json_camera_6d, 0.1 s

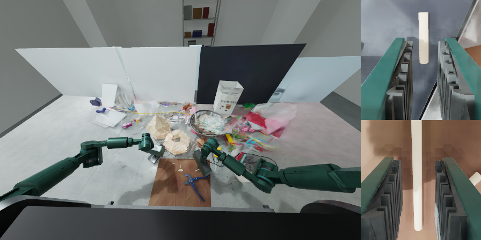R 146 369 768, 4 67 74, 39 67 -63, 16. L -195 298 835, 4 67 74, 96 18 -22, 13. Base. Camera 844, -4 -67 -74
{"right": {"position": [0.146, 0.369, 0.768], "rotation": [0.918, -0.314, 0.242, 0.394, 0.668, -0.631], "gripper": 0.016}, "left": {"position": [-0.195, 0.298, 0.835], "rotation": [0.279, -0.722, 0.633, 0.959, 0.179, -0.219], "gripper": 0.013}, "base": [0.000, 0.000, 0.000]}

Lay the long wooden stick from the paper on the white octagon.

{"right": {"position": [0.148, 0.369, 0.769], "rotation": [0.917, -0.317, 0.241, 0.397, 0.667, -0.631], "gripper": 0.016}, "left": {"position": [-0.195, 0.296, 0.832], "rotation": [0.281, -0.721, 0.633, 0.959, 0.181, -0.220], "gripper": 0.012}, "base": [0.000, 0.000, 0.000]}
